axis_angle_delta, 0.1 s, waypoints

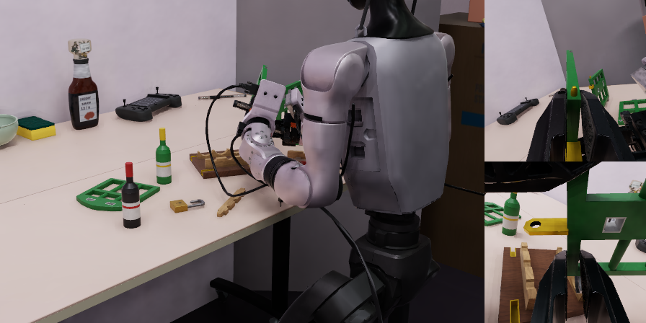R 318 -22 87, 77 64 5, 59 -74 32, 10. L 293 -15 156, 60 -74 32, -67 -67 -31, 10. Camera -585 954 466, 66 -68 -32, -72 -69 0

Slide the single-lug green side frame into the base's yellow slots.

right position: 0.0 0.1 0.0; rotation: 0.13 0.34 0.93 0.4; gripper: 1.9
left position: 0.0 0.0 0.1; rotation: -0.90 0.04 -0.44 0.3; gripper: 0.0
